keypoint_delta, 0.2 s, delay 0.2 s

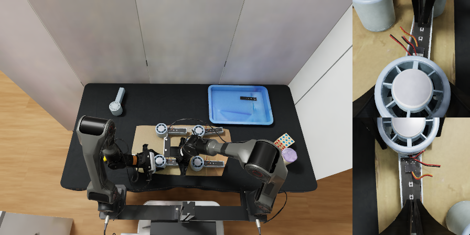R 10 952 272, -23 97 1, 2 -1 100, 0. L -76 984 273, 79 60 12, 16 0 -99, 59. Camera 1013, 0 89 46, 100 0 0

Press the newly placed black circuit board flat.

R501505500501500498501500498 L500500500493500541506499459
